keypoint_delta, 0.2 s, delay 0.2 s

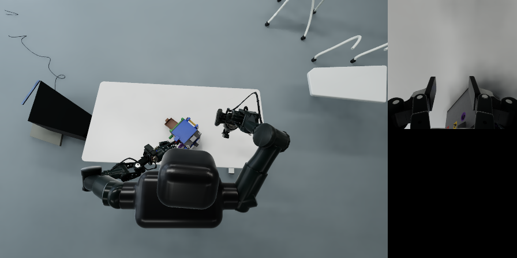R 195 1113 364, -10 99 9, -21 7 -97, 45. L -97 1163 294, 71 33 62, 70 -33 -63, 19. Camera 1283, 1 95 31, 100 -1 0

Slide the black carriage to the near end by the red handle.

R500500500501500504499500495 L515497486500501499507499494
